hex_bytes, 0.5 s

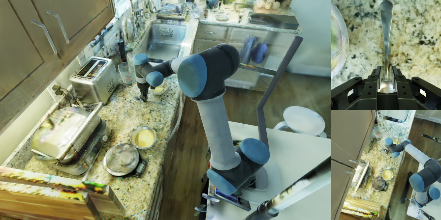R -126 838 828, 0 100 1, -18 1 -98, 18. Camera 873, 0 75 66, 100 0 0

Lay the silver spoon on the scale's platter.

7FE8057FD8037F9803C98
